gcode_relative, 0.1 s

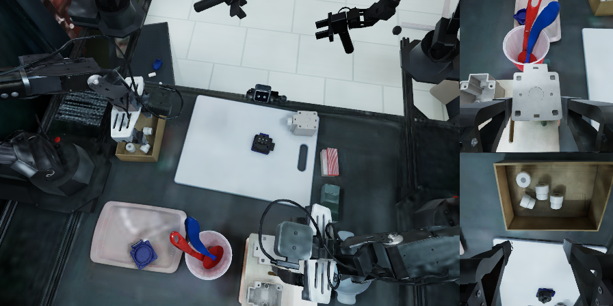R -120 -274 108, 0 19 -98, -100 -6 -1, 60. L 120 65 181, 3 -62 -78, -100 -1 -2, 53. Camera 153 -24 769, -34 -5 -94, -15 99 0

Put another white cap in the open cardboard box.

T1 G91 G1 X0.2 Y-0.5 Z-0.9 A0.0 B0.0 C0.0 S61.4
T2 G91 G1 X0.9 Y-0.2 Z-7.8 A0.0 B0.0 C0.0 S40.3
